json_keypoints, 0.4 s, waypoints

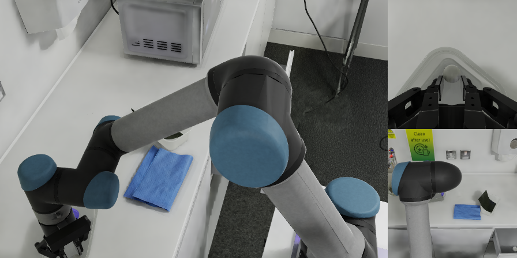R 591 237 27, -9 6 -99, 55 83 0, 26. Camera 128 665 1041, 23 -65 -72, -94 -33 0
{"arm": {"points": [602.1, 230.5, 146.6, 578.4, 218.0, 27.4, 604.0, 256.7, 27.3]}}

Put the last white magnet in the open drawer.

{"arm": {"points": [581.3, 174.7, 252.4, 565.4, 173.1, 133.1, 576.3, 189.9, 133.1]}}
